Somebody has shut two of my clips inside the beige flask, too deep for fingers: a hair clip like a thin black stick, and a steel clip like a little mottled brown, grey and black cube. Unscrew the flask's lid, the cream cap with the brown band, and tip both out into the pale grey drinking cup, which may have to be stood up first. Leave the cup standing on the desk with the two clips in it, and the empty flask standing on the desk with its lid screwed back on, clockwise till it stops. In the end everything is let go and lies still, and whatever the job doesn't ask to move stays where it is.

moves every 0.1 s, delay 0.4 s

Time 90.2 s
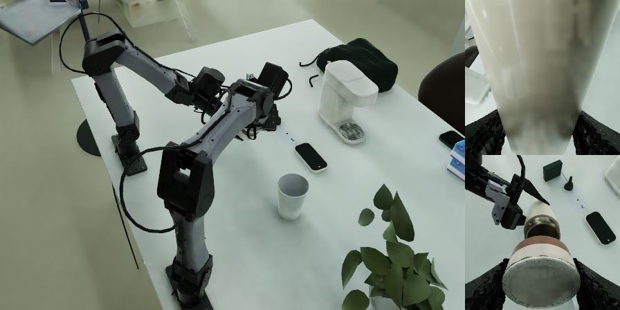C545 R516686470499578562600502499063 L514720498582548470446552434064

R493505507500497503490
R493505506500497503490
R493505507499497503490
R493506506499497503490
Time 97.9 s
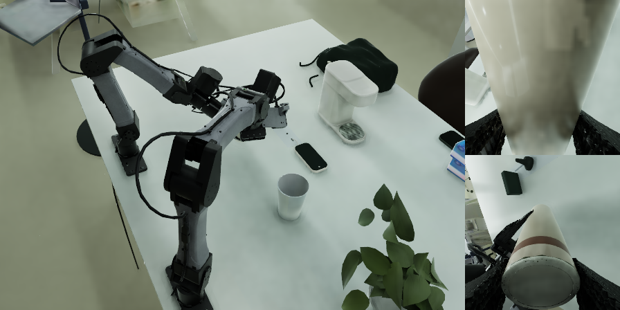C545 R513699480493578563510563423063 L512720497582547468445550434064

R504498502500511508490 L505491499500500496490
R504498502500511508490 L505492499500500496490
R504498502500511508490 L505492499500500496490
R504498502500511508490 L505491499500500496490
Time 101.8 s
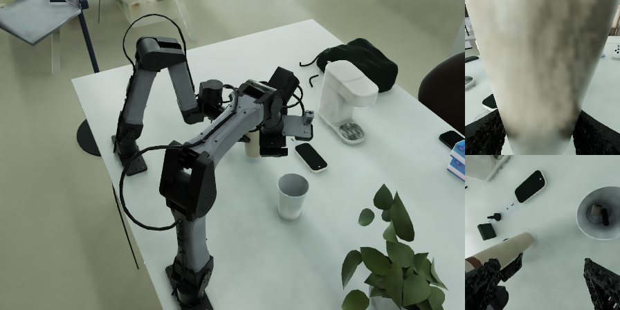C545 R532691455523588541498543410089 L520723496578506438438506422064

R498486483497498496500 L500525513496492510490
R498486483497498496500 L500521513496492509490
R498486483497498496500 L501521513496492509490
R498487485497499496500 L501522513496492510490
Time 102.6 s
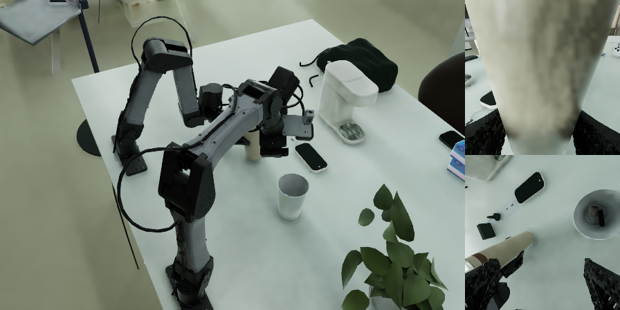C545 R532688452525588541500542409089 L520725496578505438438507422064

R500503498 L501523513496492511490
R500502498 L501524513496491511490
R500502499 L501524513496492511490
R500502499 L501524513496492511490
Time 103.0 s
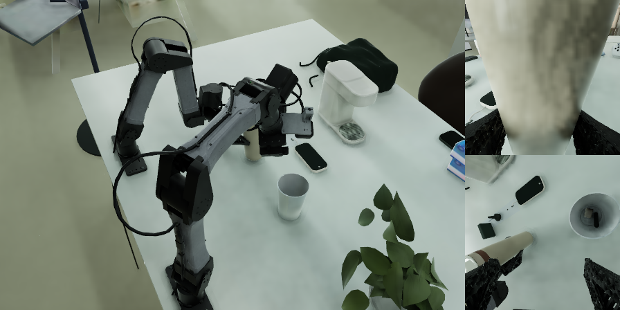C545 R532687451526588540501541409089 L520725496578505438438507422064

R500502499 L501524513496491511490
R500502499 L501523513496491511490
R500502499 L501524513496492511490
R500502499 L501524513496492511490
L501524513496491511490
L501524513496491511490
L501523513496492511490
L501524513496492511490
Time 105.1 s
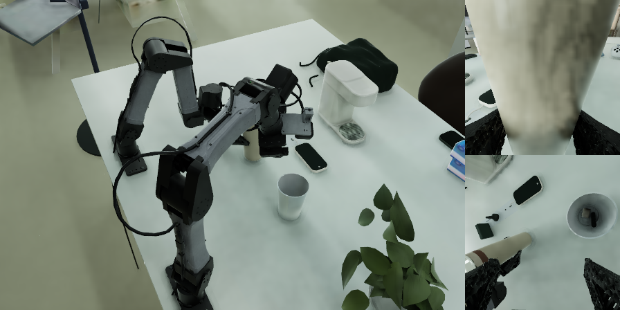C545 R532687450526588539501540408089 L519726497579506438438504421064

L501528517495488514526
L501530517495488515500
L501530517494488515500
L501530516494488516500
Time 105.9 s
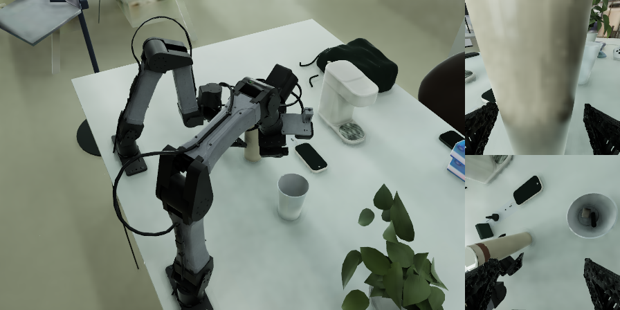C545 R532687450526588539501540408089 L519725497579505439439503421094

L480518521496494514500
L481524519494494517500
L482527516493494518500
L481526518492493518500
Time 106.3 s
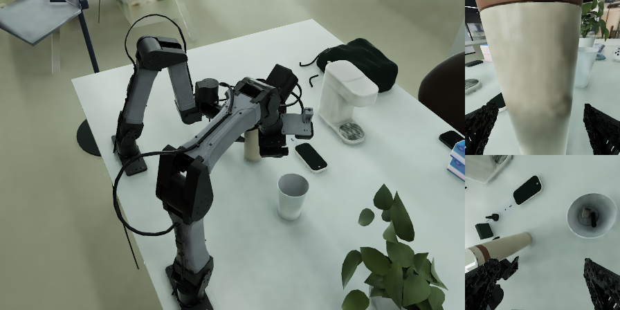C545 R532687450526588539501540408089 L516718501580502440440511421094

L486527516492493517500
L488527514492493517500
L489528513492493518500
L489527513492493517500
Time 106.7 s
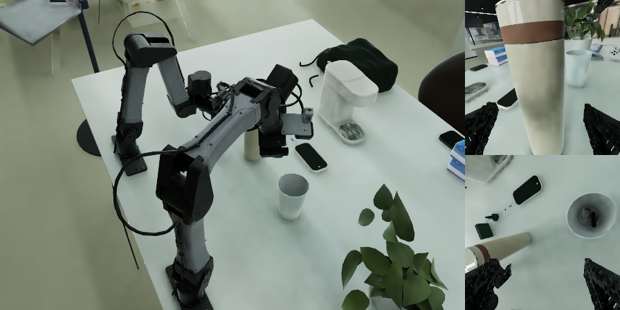C545 R532687450526588539501540408089 L510715505580502439440512421094

L490527514492493517500
L490529513491493518500
L490529513491493518500
L489527512491493517500
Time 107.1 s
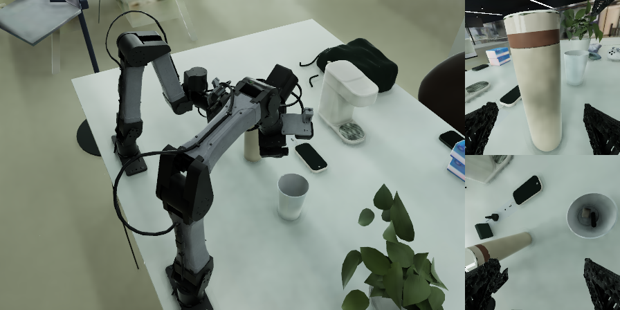C545 R532687450526588539501540408089 L508713507579502439439513422094

L492529510491493517500
L494530509490492517500
L496531508490492517500
L497530508490492517500
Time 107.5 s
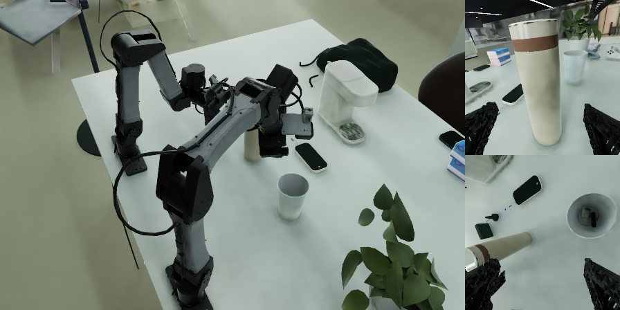C545 R532687450526588539501540408089 L505713508579503439439514422094

L498529509490492517500
L498529509491492517500
L498529509491492517500
L498528509491492516500
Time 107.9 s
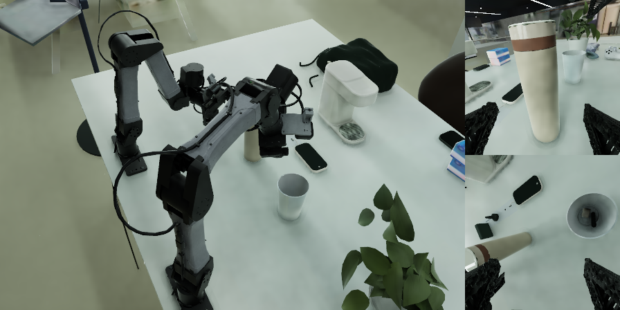C545 R532687450526588539501540408089 L504713508579503438439513422094

L498528509491492516500
L498528509491492516500
L499528509491492516500
L499528509491491516500
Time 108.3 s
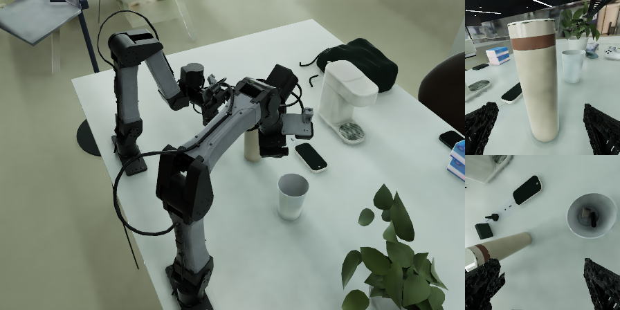C545 R532687450526588539501540408089 L504713508579503438438513422094

L499528510491491516500
L499528510491491516500
L499528510491491516500
L499528510491491516500
L499528510491491516500
L499527509491492515500
L500523508492493513500
L501519505493495511500
L501518504494496510500
L501518503494496510500
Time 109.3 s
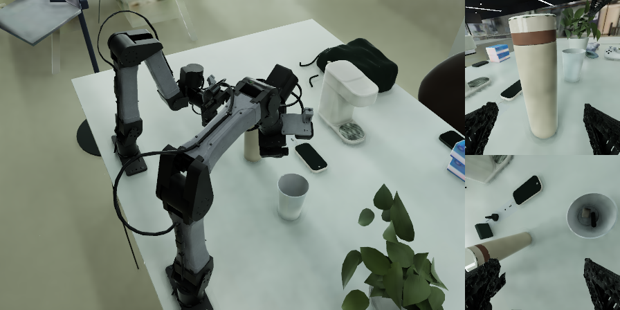C545 R532687450526588539501540408089 L504715509580505440440509420094

L500517503494496510500
L500517503494497510500
L500517503494497510500
L501516503494497509500
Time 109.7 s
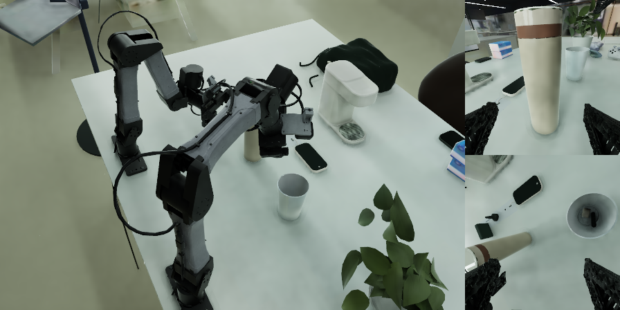C545 R532687450526588539501540408089 L504716510581506442441508419094

L501515503494497509500
L501515503495497509500
L501515503495497509500
L501515503495497509500
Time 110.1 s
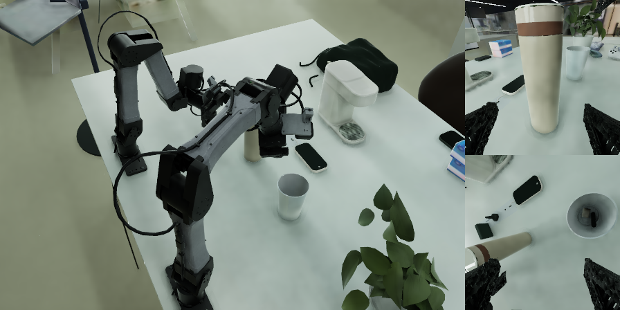C545 R532687450526588539501540408089 L504716510581506442441507419094

L501514503495497508500
L501514503495497508500
L501513503495497507500
L500512502496498507500
L500512502496498507500
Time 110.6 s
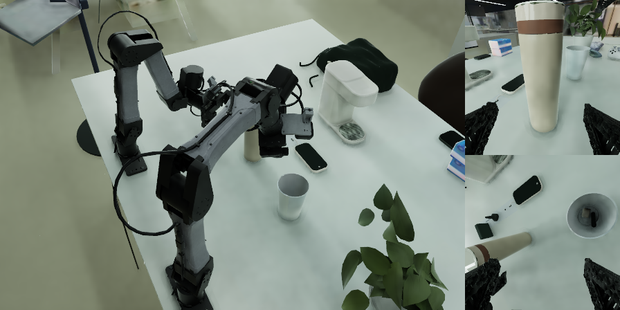C545 R532687450526588539501540408089 L504717510581507442442505419094

L500512502496498507500
L500511502496498506500
L500511502496498506500
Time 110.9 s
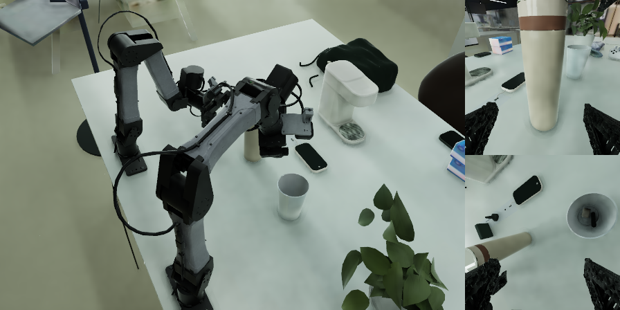C545 R532687450526588539501540408089 L504718510581508442442504419094

done
